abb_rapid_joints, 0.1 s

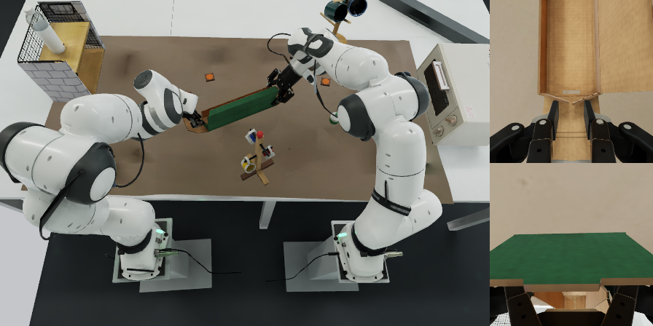R joints 24 34 -9 -96 52 112 54, 570 -74 23, -27 62 -74, -91 -41 0, 73. L joints -9 -10 -19 -152 -45 154 79, 433 207 57, 17 -35 -92, -90 -43 0, 31. Camera -203 21 1079, 40 0 -92, 1 -100 0
T_ROB_R: MoveAbsJ [23.8,34.5,-9.4,-96.0,52.4,111.5,53.7], vmax, fine, tool0;
T_ROB_R: g_MoveTo 73.0;
T_ROB_L: MoveAbsJ [-8.8,-10.4,-19.2,-151.5,-45.4,154.0,79.3], vmax, fine, tool0;
T_ROB_L: g_MoveTo 30.6;

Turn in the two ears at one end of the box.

T_ROB_R: MoveAbsJ [24.0,34.8,-9.4,-95.9,52.4,112.2,53.8], vmax, fine, tool0;
T_ROB_R: g_MoveTo 72.6;
T_ROB_L: MoveAbsJ [-6.4,-17.1,-18.7,-152.6,-43.6,147.6,69.8], vmax, fine, tool0;
T_ROB_L: g_MoveTo 29.9;
